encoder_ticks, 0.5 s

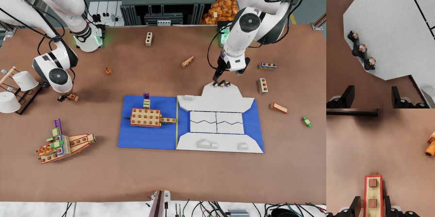R joints -27 15 30 -140 -47 130 151, 418 -587 51, -16 -47 -87, -94 34 -1, 39. L joints -31 -13 0 -150 0 137 -87, 363 316 173, 0 0 -100, 83 -55 0, 58. Camera 826 30 936, -33 -2 -94, 0 100 -2
1737,2222,2388,460,1515,3531,3766,39,1700,1904,2053,346,2046,3602,1063,58

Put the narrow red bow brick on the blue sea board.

1738,2215,2388,456,1518,3534,3762,0,1700,1904,2053,346,2046,3602,1063,58
